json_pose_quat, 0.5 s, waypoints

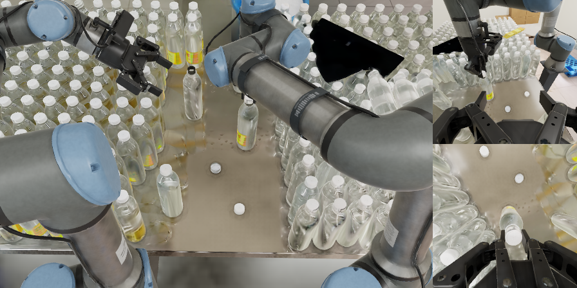R 544 -119 224, 0 0 -100, 44 90 0, 30. L 461 91 365, -15 -84 -53, -99 17 0, 88. Camera -252 -39 1077, 59 1 -80, 2 -100 0
{"right": {"position": [0.544, -0.119, 0.224], "rotation": [0.001, -0.227, -0.974, 0.002], "gripper": 0.030}, "left": {"position": [0.461, 0.091, 0.365], "rotation": [0.373, 0.563, -0.668, 0.312], "gripper": 0.088}}

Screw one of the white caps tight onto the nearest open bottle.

{"right": {"position": [0.543, -0.119, 0.220], "rotation": [0.000, -0.486, -0.874, 0.001], "gripper": 0.000}}
